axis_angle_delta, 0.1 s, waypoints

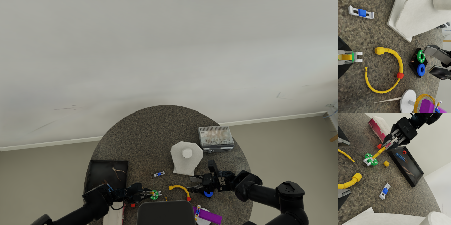R 315 -139 107, 4 91 -42, 81 -28 -52, 65. L 281 81 80, 13 -75 -65, -98 -17 0, 9. Camera 48 -6 1388, 48 -3 -88, -4 -100 1

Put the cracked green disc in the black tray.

right position: 0.1 -0.6 -0.2; rotation: -0.64 0.74 -0.20 2.2; gripper: 6.6
left position: -0.2 0.0 -0.3; rotation: -0.90 0.19 -0.39 0.5; gripper: 0.0
